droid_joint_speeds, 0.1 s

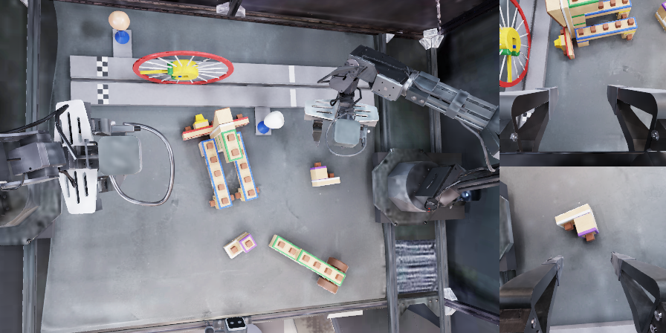R joints -39 11 20 23 90 -122, 103 -209 110, -61 -14 -78, 13 95 -28, 50. L joints 14 -48 44 0 58 9, 58 239 247, 13 -57 -81, -99 -10 -9, 49. Camera -4 197 870, 7 -27 -96, -2 -96 27

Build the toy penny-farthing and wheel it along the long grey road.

[-0.26, 0.67, -0.02, 0.28, 0.10, -1.40, 0.22, 0.00, 0.00, 0.00, 0.00, 0.00, 0.00, 0.22]
